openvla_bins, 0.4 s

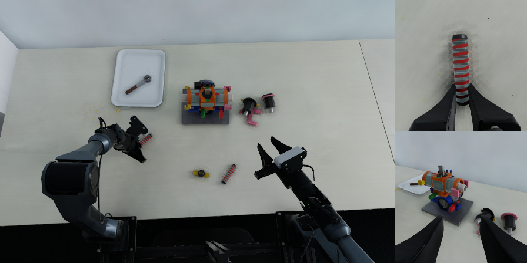R 207 39 822, -44 -74 51, 89 -42 16, 41. L -224 55 1018, 18 16 97, 69 69 -24, 17. Camera 993, 1 -34 -94

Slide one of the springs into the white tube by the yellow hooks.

128 128 128 128 128 128 108 134 100 103 137 133 149 0
